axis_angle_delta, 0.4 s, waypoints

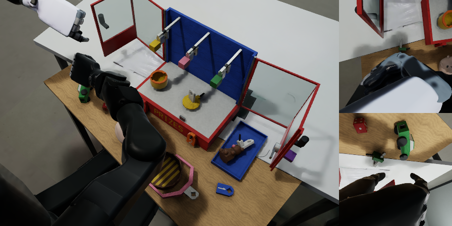R 427 264 106, 43 38 -82, -50 85 14, 51, tips -22 99 166, -25 168 181, -27 98 112, -47 103 114, -63 103 107. L 460 288 233, 26 -4 -97, -8 -100 2, 31, tips 48 108 158, 49 163 163, 42 111 102, 62 113 95, 78 117 89. Camera 156 -340 821, 40 37 -84, 68 -74 0

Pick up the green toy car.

right position: -0.9 1.6 0.1; rotation: -0.51 -0.45 0.73 4.4; gripper: 5.6; thumb: 0.0 0.1 0.0; index: 0.0 0.0 0.0; little: 0.0 0.0 0.0
left position: 0.0 0.0 0.0; rotation: -0.97 0.15 -0.21 0.2; gripper: 2.8; thumb: 0.0 0.0 0.0; index: 0.0 0.0 0.0
